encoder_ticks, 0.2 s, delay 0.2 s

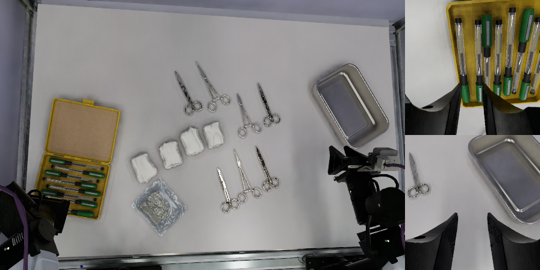R joints 13 64 23 20 13 5, 340 -260 133, 93 0 -36, 0 -100 1, 37. L joints 37 79 46 -41 -9 -38, 193 460 67, 12 29 -95, 97 -25 4, 25. Camera 303 199 850, 10 -13 -99, -1 -99 13
2198,2777,2313,2272,2195,2100,37,2464,2943,2567,1583,1943,1620,25

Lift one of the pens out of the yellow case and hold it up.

2203,2776,2316,2275,2205,2099,36,2484,2921,2520,1657,1932,1627,26
